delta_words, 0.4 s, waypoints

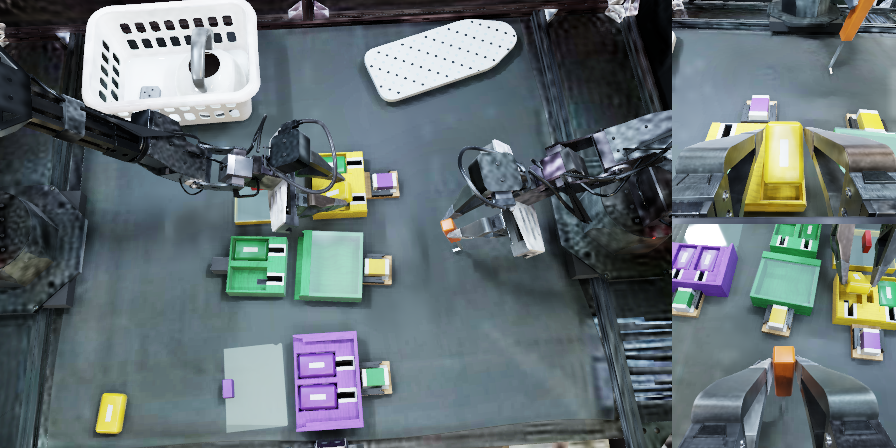R 161 697 254, -69 71 -13, -17 1 98, 16. L 5 764 336, 89 46 4, 6 -2 -100, 33. Camera 831, 0 94 34, 100 0 0

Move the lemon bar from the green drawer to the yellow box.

R right 0 tipaway 0 close 16 L right 1 down 18 away 2 tipnear 1 ccw 1 tipleft 7 close 33
